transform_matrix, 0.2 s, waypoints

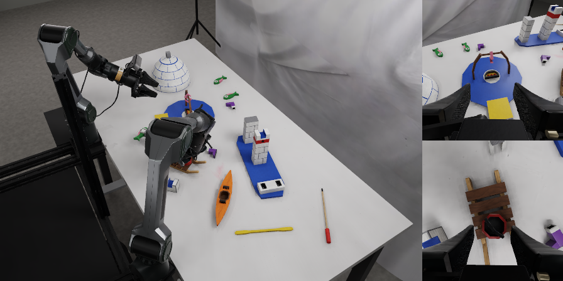R 266 17 50, -11 32 -94, 96 28 -2, 54. L 287 326 144, 76 -42 -49, -48 -88 0, 63. Camera -127 -825 1009, 36 63 -69, 86 -50 0
right matrix: -0.259 0.959 -0.113 0.266 0.906 0.282 0.316 0.017 0.335 -0.020 -0.942 0.050; gripper: 0.054
left matrix: 0.434 -0.480 0.762 0.287 -0.234 -0.877 -0.420 0.326 0.870 0.004 -0.493 0.144; gripper: 0.063

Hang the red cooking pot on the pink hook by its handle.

right matrix: -0.271 0.957 -0.107 0.266 0.903 0.291 0.317 0.025 0.334 -0.011 -0.943 0.039; gripper: 0.055
left matrix: 0.433 -0.479 0.764 0.287 -0.232 -0.878 -0.419 0.326 0.871 0.004 -0.491 0.144; gripper: 0.064
